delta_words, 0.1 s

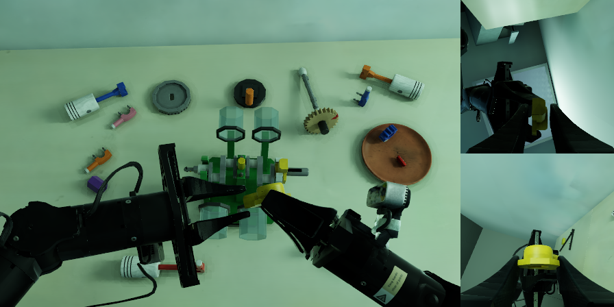R 48 475 167, -83 -12 55, 3 97 25, 42. L 0 492 174, 95 20 24, -19 -24 95, 25. Camera 855, -1 90 44, 100 1 0

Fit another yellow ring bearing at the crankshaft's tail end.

R right 0 tipaway 0 close 42 L right 8 down 1 away 2 tipaway 1 close 1
